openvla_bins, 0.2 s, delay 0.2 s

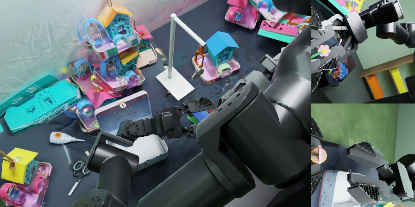R 201 43 1005, -71 69 13, -61 -70 37, 23. L 161 32 960, 94 -16 31, 20 97 -11, 32. Camera 1084, 0 -46 -89

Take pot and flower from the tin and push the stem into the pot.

128 128 128 128 128 128 38 128 128 128 128 128 128 103
